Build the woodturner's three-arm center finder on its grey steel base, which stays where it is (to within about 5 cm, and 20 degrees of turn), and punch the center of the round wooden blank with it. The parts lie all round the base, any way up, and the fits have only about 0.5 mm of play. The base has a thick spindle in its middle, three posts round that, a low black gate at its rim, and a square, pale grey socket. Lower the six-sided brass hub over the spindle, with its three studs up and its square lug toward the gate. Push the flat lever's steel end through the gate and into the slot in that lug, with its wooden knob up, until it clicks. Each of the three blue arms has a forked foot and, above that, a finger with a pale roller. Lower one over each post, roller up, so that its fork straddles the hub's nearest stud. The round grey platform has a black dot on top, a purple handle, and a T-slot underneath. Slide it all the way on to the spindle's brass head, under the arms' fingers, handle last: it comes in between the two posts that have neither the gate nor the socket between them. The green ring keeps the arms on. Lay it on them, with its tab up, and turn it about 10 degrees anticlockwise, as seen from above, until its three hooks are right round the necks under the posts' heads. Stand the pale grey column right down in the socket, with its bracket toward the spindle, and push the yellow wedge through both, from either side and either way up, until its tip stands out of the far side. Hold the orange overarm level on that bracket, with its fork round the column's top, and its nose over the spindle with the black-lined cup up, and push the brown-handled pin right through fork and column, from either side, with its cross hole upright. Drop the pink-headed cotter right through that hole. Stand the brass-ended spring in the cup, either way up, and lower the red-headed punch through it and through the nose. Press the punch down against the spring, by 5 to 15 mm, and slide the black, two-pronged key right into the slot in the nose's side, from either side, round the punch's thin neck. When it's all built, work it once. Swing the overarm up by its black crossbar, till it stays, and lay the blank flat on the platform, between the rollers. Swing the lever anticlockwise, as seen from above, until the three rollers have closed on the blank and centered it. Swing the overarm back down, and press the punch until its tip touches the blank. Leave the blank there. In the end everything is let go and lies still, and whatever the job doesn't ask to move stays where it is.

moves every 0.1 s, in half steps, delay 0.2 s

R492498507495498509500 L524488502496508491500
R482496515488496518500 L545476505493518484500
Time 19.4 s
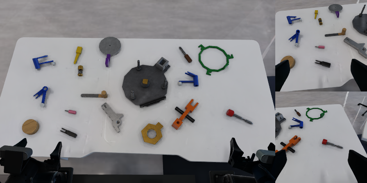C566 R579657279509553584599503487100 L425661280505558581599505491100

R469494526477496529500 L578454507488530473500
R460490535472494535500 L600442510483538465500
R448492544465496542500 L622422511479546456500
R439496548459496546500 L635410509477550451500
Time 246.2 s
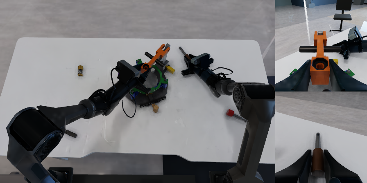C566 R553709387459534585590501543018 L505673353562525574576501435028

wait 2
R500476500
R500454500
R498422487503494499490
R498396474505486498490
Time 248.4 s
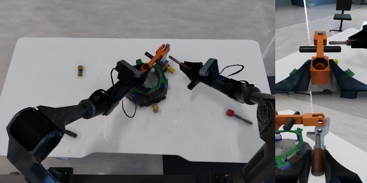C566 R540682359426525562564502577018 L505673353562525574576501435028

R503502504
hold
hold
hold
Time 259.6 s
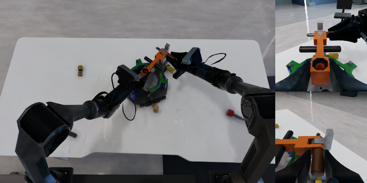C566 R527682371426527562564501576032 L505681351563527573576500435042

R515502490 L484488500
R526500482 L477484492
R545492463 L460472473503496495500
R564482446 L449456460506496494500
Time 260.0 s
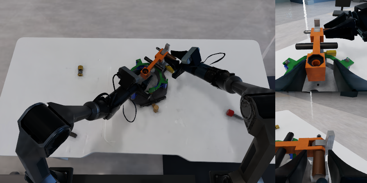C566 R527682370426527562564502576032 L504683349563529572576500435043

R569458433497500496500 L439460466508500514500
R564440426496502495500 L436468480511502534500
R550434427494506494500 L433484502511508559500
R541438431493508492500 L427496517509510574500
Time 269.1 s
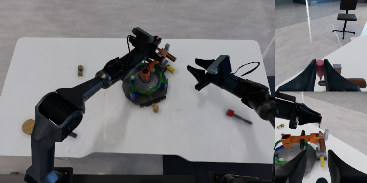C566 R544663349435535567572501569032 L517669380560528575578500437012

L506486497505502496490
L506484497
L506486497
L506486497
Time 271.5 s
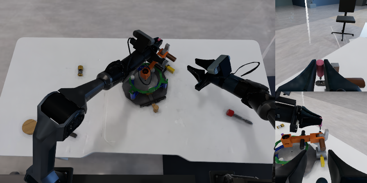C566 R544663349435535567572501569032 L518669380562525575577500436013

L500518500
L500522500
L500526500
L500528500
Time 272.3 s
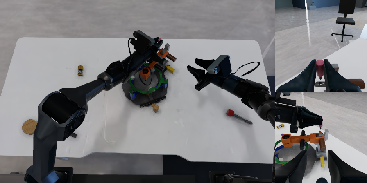C566 R544663349435535567572501569032 L519669380562524575577500436013

L500522500
L498518499
L498510499
hold
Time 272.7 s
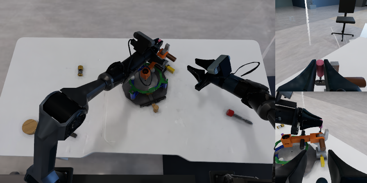C566 R544663349435535567572501569032 L518671380562525575577500436013

hold
hold
L500500500501500503490
L498500499
L498506499
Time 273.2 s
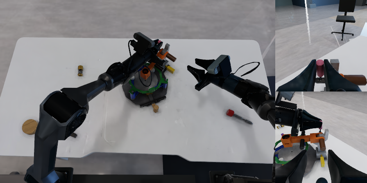C566 R544663349435535567572501569032 L518672380562525575577500436013

L500512500
L500516500
L500518500
L500514500
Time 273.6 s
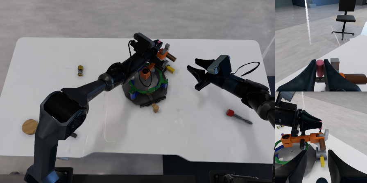C566 R544663349435535567572501569032 L518673380562525575577501436013

L500510500
L500506500
L500506500
L500506500
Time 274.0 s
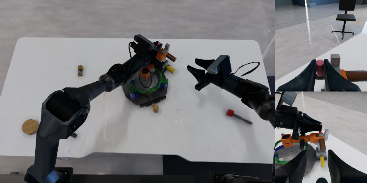C566 R544663349435535567572501569032 L518675380562526575577501436013

hold
hold
hold
hold
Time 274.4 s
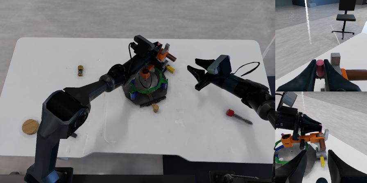C566 R544663349435535567572501569032 L518676380562526575577501436013

L500500500500500500516
L500498500500500500516
L502498501500500500512
hold
L495496493
L487494486
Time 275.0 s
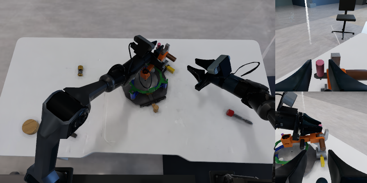C566 R544663349435535567572501569032 L518676380562526575577501436027

L474486469
L464472457
L434460470499492502500
L408456488493484505500
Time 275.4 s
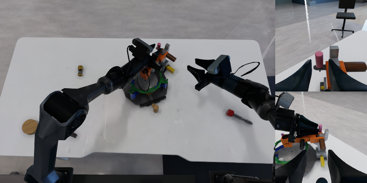C566 R544663349435535567572501569032 L515677375562528574577501436027

L378458526483472511500
L352466560473462515500
L338480565463458518500
L332486560458456518500
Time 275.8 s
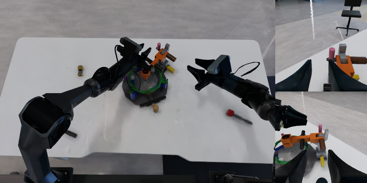C566 R544663349435535567572501569032 L499671376551536578584500445027

L328506537452456517500
L329522519447456517500
L334548495441458515500
L339562477436458512500
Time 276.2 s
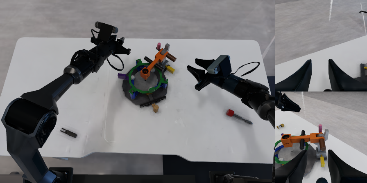C566 R544663349435535567572501569032 L472672384527559576595499467027

L353570460434460511500
L364576448433462509500
L384572440439468507500
L398564436444470506500
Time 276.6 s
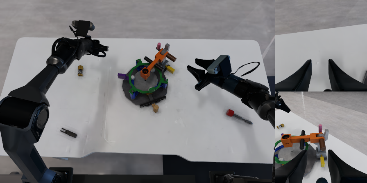C566 R544663349435535567572501569032 L447682380507584554599499489027

L422554447455476503500
L439548457465480501500
L464542478478486499500
L481538494488492500500
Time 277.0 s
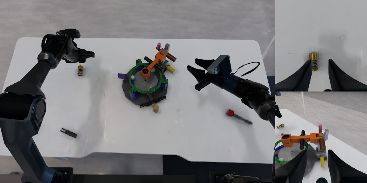C566 R544663349435535567572501569032 L433693371499595531600500502027

L488522500496494500500
L492508502
L492500502
L493498501
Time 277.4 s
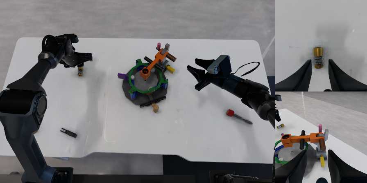C566 R544663349435535567572501569032 L432697370498597526600500505027

L491500500
L491500500
L494500499
L497500498
hold
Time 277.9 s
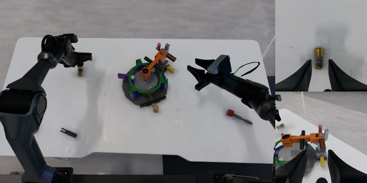C566 R544663349435535567572501569032 L431697370498596526600500506027

hold
L496514503497500501520
L493528508497500501520
L496542511497502501510
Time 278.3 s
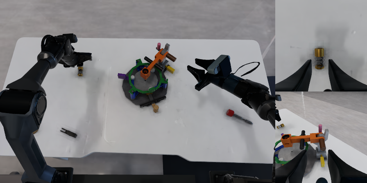C566 R544663349435535567572501569032 L431698370498597526600500507037

L497548517
L500542521
L500536521
L500524516
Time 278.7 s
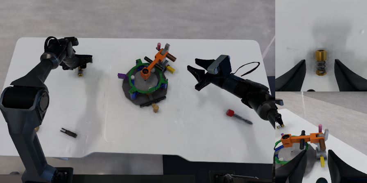C566 R544663349435535567572501569032 L430706371498597523600500507047

L501518514
L502512513
L500508512
L501502510
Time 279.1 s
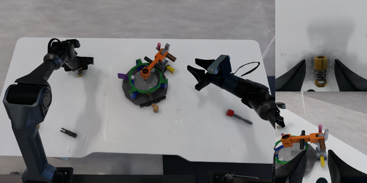C566 R544663349435535567572501569032 L430710372498597523600500507047

L501498507
L501496507
L501496507
L501496507
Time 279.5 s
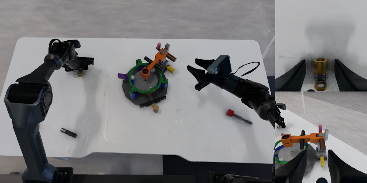C566 R544663349435535567572501569032 L430711373498597524600500507047

L502498505
hold
hold
hold
L500500500500500500460
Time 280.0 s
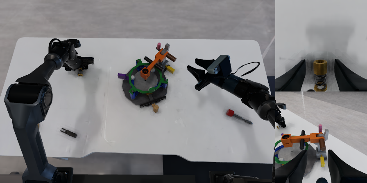C566 R544663349435535567572501569032 L430711374498597525600500506047

L500500500500500500460
L500500500500500500468
L500500500500500500480
L500500500500500500480
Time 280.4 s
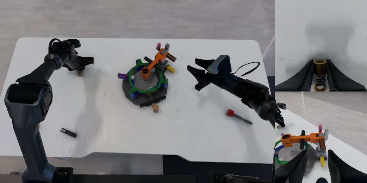C566 R544663349435535567572501569032 L430711374498597525600500506021

L500500500500500500480
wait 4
L500478500
L500456500
L502422505504500500490
L501392510510500499490
L520370513519506499490
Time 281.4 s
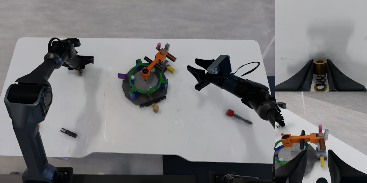C566 R544663349435535567572501569032 L430707374498597525600501506021

L540362515526512498490
L584390494522526498490
L627422472516540500490
L652454449509550500490
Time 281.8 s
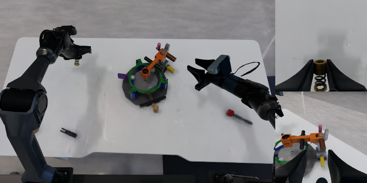C566 R544663349435535567572501569032 L434687377500593537600500501021

L658474434504554500490
L650484423504554500490
L646486419504554500490
L640488409504554500490
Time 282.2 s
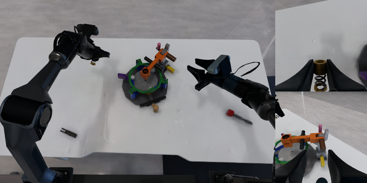C566 R544663349435535567572501569032 L459682369510592538596501472021

L635490401504556500490
L626494392502556501490
L619496385502556501490
L610500376502556501490
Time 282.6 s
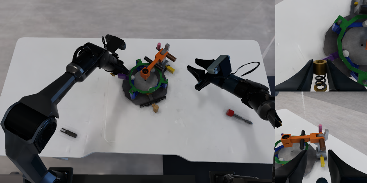C566 R544663349435535567572501569032 L482682353521592534582503443021

L604502370502556501490
L592510363501556503490
L583514359501556503490
L560532367496550507490
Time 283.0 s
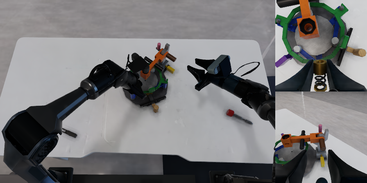C566 R544663349435535567572501569032 L500683333529592526559504419021

L541548376492544510490
L511568415488526514490
L491584447486512517490
L486586472488504514490
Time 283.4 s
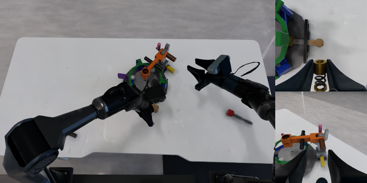C566 R544663349435535567572501569032 L507690313529595515536504407021

L487580482491500509490
L496562486
L499548490
L499528493
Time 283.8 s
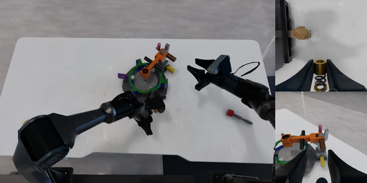C566 R544663349435535567572501569032 L505704310523597510534501406021

L499514493
L499506493
L499504493
L499504493
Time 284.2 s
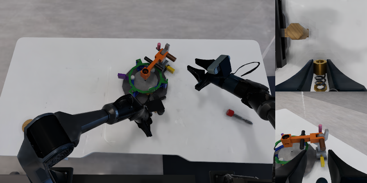C566 R544663349435535567572501569032 L505707310523597510535501406021

L498502495
L500502496
hold
hold
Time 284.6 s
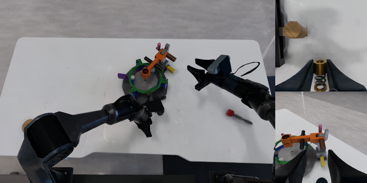C566 R544663349435535567572501569032 L505707309523597509535501406021

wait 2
L500504500
L501510498
L501514498
L501516498
L501514498
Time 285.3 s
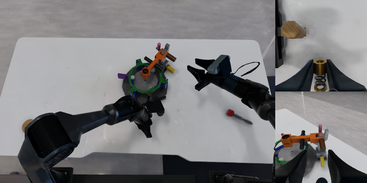C566 R544663349435535567572501569032 L505708309523597509535501406021

L500510500
L500508500
L500508500
L500506500
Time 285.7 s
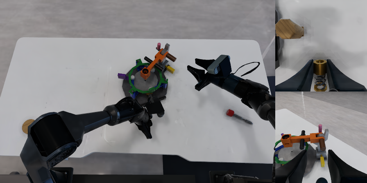C566 R544663349435535567572501569032 L505710309523597509535501406021

hold
hold
hold
L500500500500502500516
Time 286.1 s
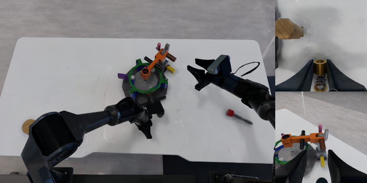C566 R544663349435535567572501569032 L505711309523597509535501406021

L500500500500500500516
L500500500500500500513
hold
L498496499
L498490499
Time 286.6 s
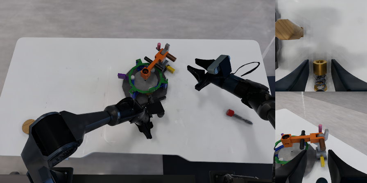C566 R544663349435535567572501569032 L506711309523597509534501406036

L494476499
L490462497
L487448495
L484440496
L485446498
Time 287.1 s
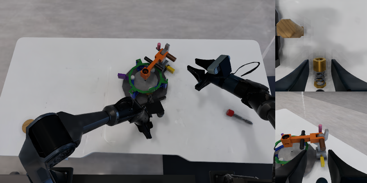C566 R544663349435535567572501569032 L505707308523597509534500406036

L488452500
L491466504
L494476506
L496484507
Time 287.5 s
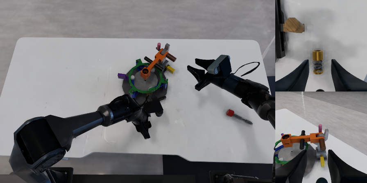C566 R544663349435535567572501569032 L503701307523597508534500406036

L498486508
L497486510
L497486510
L499488506
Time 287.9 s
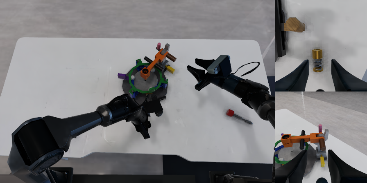C566 R544663349435535567572501569032 L503700307523597508534500406036

L500492504
L500498504
L499500502
hold
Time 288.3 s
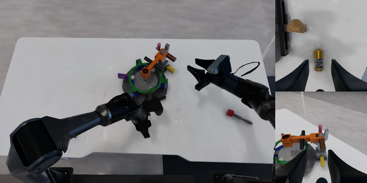C566 R544663349435535567572501569032 L503699307523597509534500406036

hold
hold
R502478508500512504515 L496480500500500500540
R506458517501524510515 L490460497500500500540
R514440528497540519507 L483436518498502492540
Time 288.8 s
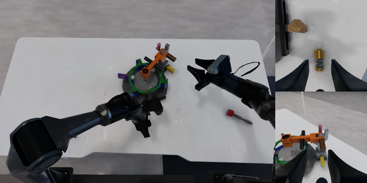C566 R545662349435535568573500569040 L503698307523597509534500406051

R517432535493550528500 L479422538496502482530
R521442537483560539500 L473406561496508470517
R524450539476566548500 L471394569499512461505
R519474531465564554500 L465398575502516455500
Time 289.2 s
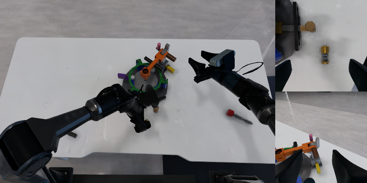C566 R547653354450530581587512548047 L499686314531595508534497406099

R513494521459562557500 L460406576505518450500
R501518507453556556500 L456422574508518452500
R489534496447554555500 L457432570513518452500
R474550481441548552500 L460444564515514456500
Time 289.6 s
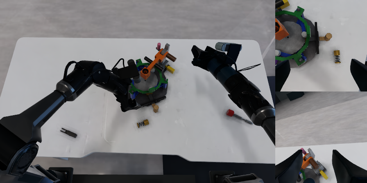C566 R549652358472537588589544510047 L491670328555584507527490404099

R462564470437544552500 L460452560518512460500
R442580452430540548500 L464464553517508466500
R429588438426536543500 L467470548517506469500
R418586420423532540500 L473478540514504476500
